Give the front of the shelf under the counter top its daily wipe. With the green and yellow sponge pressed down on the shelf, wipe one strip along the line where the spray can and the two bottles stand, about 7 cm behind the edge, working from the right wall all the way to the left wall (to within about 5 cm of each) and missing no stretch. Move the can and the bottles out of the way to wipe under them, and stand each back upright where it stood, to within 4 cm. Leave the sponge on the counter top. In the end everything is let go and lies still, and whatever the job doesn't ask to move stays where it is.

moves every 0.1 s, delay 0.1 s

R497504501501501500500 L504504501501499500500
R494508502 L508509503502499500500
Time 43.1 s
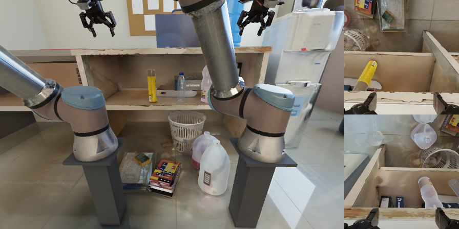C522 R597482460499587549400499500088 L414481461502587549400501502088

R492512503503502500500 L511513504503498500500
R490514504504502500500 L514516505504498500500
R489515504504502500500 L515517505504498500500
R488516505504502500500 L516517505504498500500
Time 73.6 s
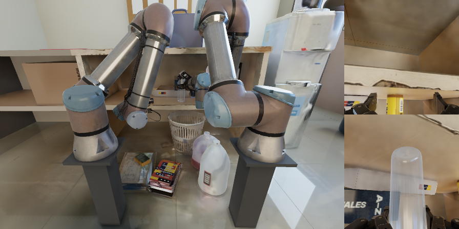C522 R513557517462531587408500460054 L447578488477544587403500475087

R500500500500500500460
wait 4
R500494500
R500488500
R500487500
R500488500
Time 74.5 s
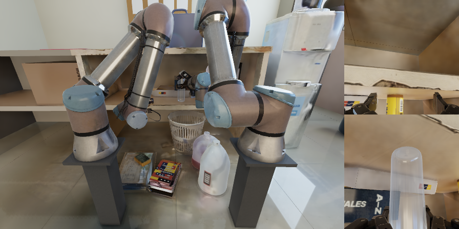C522 R513556517462531587408500460054 L447578488477544587403500475087

R500492500
R500496500
R500498500
hold
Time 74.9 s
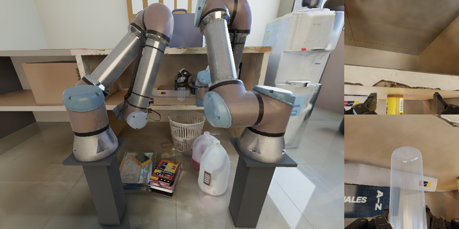C522 R513554517462531587408500460054 L447578488477544587403500475087

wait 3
R502497494
R503495489500501500490
R505492485
R506490482500502500490
R507489481
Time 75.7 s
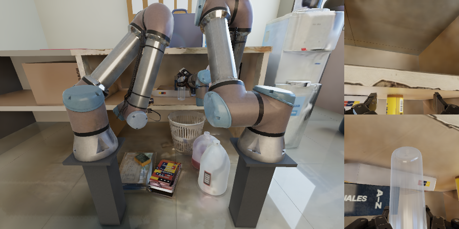C522 R514553515462531587408500460054 L447578488477544587403500475087

R507488480500503500490
R507488479
R507488480501503500490
R506488479
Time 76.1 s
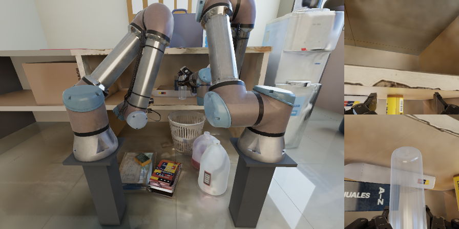C522 R515550510464531588407500462054 L447578488477544587403500475087

R506488479501503500490
R506488479
R506488479
R506488479500503500490
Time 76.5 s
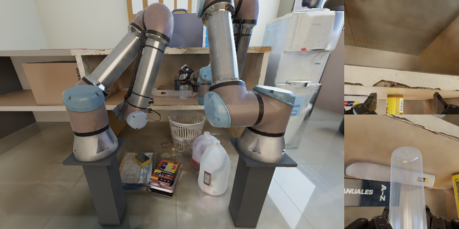C522 R517548506466531589407500464054 L447578488477544587403500475087

R506488479
R506488479
R506488479500502500490
R506488479500502500490
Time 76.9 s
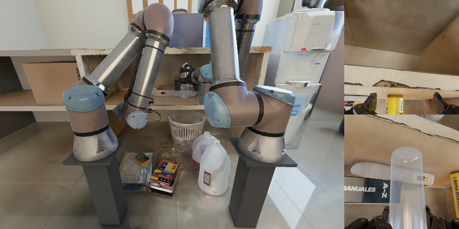C522 R518545500468531589406500466054 L447578488477544587403500475087

R506488479500503500490
R506488479
R506488479
R506489479500503500490
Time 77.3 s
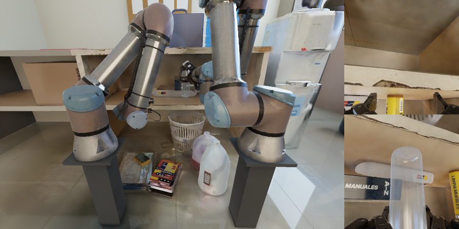C522 R520542495469531590405500468054 L447578488477544587403500475087

R506489479
R506489479
R506489479500503500490
R506489479
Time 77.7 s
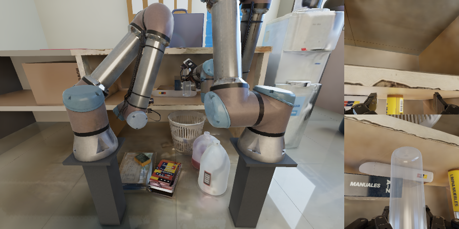C522 R521539490471531591405500469054 L447578488477544587403500475087

R506489479
R506488479500503500490
R506488479
R507488480500503500490
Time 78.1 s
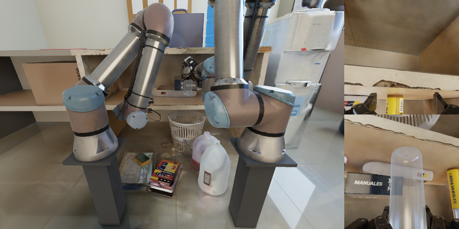C522 R523536485473531591404500471054 L447578488477544587403500475087

R506488480
R506488480500503500490
R506486481500504500490
R506485483500504500490
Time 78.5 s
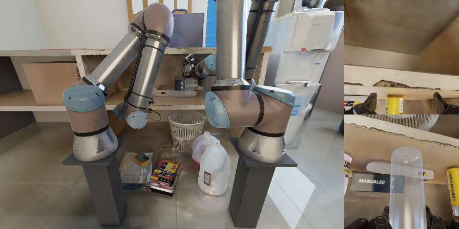C522 R524533480475531592404500474054 L447578488477544587403500475087

R506483484500505500490
R506482485500505500490
R505481487500506500490 L500502498499499500500
R505480488500506500490 L500505496
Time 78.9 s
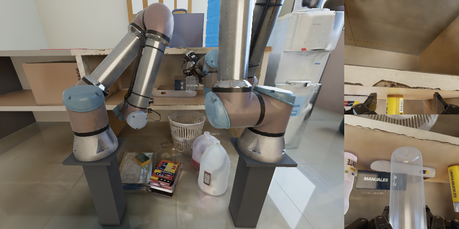C522 R526529476479531593403500477054 L447578488478544587403500475087

R505479490500506500490 L501510493498497500500
R506478492500505500490 L502514491498497499500
R506477494500504500490 L502518489497496499500
R506476496500503500490 L502520488497496499500
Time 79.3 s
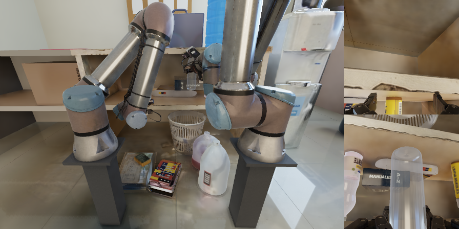C522 R527524473483531594402501482054 L447580486476545586404500473087

R506475496500503500490 L502521487497495499500
R506475496500503500490 L502522487497495500500
R506476496500503501490 L502521487497495500500
R506476497 L502522487496495500500
